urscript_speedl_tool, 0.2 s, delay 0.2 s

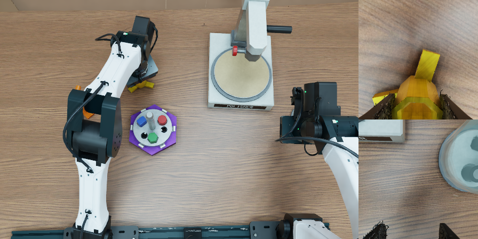R 304 779 246, 3 95 31, 100 -2 -3, 42. L -122 871 446, -8 98 15, 88 0 47, 36. Camera 903, 1 94 33, 100 -1 0

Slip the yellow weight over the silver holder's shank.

speedl(in_tool([0.000, 0.000, 0.000, 0.00, 0.00, 0.00]), a=5) # right
rq_move(136) # right
speedl(in_tool([0.052, 0.028, -0.147, -0.17, 0.21, 0.00]), a=5) # left
rq_move(255) # left
